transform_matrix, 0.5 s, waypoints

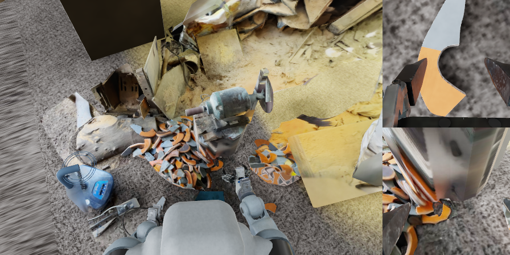R 427 -209 245, 81 11 -57, 14 -99 1, 101. L 240 199 56, 41 -6 -91, -16 -99 0, 66. Camera 0 11 1560, 45 -1 -89, -5 -100 -2
right matrix: 0.562 0.144 0.814 0.427 0.094 -0.989 0.111 -0.209 0.822 0.014 -0.570 0.245; gripper: 0.101
left matrix: 0.897 -0.159 0.413 0.240 -0.146 -0.987 -0.063 0.199 0.418 -0.004 -0.908 0.056; gripper: 0.066

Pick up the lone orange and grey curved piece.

left matrix: 0.900 -0.130 0.417 0.244 -0.120 -0.992 -0.051 0.236 0.420 -0.004 -0.908 0.049; gripper: 0.065
